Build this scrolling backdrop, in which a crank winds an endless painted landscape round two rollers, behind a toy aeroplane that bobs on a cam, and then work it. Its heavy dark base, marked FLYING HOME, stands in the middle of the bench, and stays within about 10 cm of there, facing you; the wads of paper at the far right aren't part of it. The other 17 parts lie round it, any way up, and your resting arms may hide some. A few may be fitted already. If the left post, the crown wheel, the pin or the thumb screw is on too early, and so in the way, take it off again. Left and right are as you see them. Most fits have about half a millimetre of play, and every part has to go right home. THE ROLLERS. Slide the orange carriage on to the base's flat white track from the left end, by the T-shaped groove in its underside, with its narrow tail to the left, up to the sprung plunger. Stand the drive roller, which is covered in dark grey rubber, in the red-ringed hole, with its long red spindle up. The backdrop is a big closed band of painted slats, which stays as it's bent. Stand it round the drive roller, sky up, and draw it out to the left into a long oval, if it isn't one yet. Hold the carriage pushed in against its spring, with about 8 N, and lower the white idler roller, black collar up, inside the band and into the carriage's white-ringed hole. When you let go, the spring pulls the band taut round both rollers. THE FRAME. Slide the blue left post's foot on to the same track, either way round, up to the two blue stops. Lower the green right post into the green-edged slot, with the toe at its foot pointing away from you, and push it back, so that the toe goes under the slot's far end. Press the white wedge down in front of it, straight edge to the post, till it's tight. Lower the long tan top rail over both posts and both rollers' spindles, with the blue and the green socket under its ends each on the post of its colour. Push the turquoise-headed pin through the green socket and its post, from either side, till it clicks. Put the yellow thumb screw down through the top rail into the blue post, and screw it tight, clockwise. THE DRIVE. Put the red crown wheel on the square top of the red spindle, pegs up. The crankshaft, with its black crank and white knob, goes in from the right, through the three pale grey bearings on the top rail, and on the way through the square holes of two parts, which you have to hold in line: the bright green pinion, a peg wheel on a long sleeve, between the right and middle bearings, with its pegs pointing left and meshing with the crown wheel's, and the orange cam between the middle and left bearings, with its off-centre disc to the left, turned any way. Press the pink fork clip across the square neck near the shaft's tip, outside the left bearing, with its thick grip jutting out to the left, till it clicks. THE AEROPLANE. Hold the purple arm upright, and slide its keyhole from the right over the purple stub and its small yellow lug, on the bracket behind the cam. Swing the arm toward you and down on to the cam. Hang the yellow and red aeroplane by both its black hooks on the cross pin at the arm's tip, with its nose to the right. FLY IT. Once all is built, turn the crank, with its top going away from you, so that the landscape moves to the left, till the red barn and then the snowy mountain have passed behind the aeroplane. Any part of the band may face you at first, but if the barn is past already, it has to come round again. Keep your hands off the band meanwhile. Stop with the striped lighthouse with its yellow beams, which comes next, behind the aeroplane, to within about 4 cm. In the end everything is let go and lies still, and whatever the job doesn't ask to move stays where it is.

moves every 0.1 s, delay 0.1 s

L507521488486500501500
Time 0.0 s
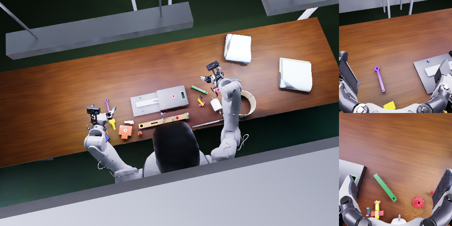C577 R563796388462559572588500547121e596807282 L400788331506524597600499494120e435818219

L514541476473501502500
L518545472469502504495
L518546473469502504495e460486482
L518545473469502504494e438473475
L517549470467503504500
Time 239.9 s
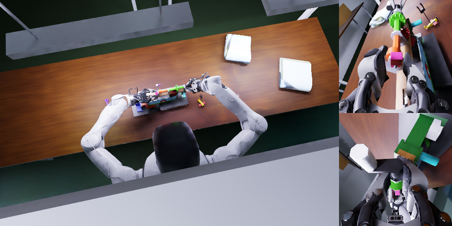C577 R528810368445578530520547414018e618768293 L479805354594512532522549416029e396765266

hold
hold
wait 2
L490492493
L481485486
L475482484
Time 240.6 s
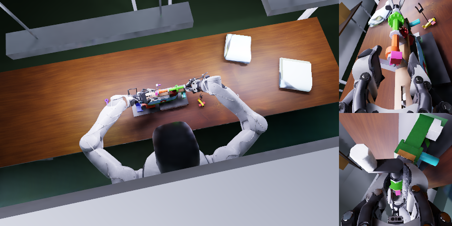C577 R528810368445578530520547414018e618768293 L477804352594513532522549416038e394764264

L477481483
L487488490
L497495497
L502499498
L502499499
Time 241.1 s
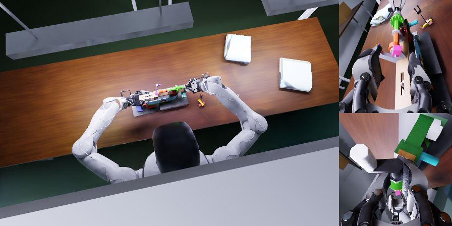C577 R528810368445578530520547414018e618768293 L469799347594513533522549416038e388759257

L502499499
hold
L480490497503506511500
L458482494505513522500
L444484501508512525500
L445498500508513525500
L446510498506513526500
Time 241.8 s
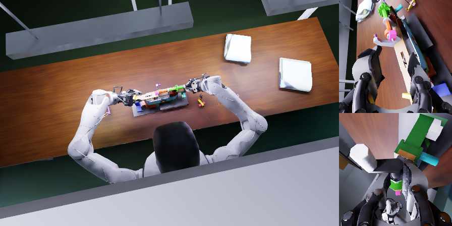C577 R528810368445578530520547414018e618768293 L453795344591539517490557418038e388750258

L447514498506513527500
L448518497506514526495
L448522497506514526495
L447527497505514526495
L447530496505514526500
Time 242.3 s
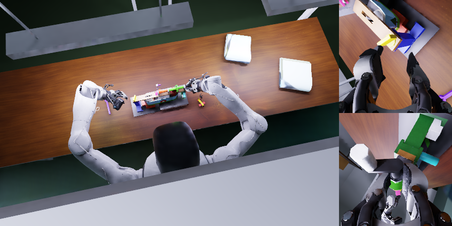C577 R528810368445578530520547414018e618768293 L425805341564577502443549434034e391741263

L449534495505513526500
L450536495505513525500
L454539494505513523500
L456542494504513522500
L461544494503511519500
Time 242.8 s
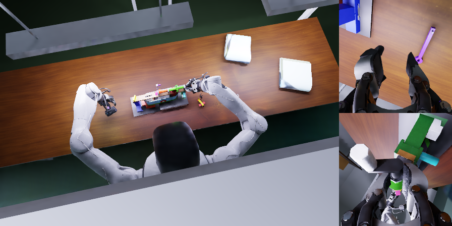C577 R528810368445578530520547414018e618768293 L399824339523597500413521456032e393739264

L467546494503509517500
L478539494502507512500
L485532494500505508500
L492517497500503504500
L498507498
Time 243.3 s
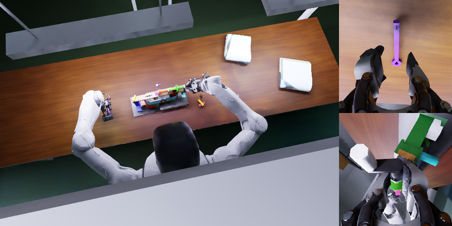C577 R528810368445578530520547414018e618768293 L385842337500600503405501468032e393743265

hold
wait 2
L500516500
L501530499
L502523498
L501518499
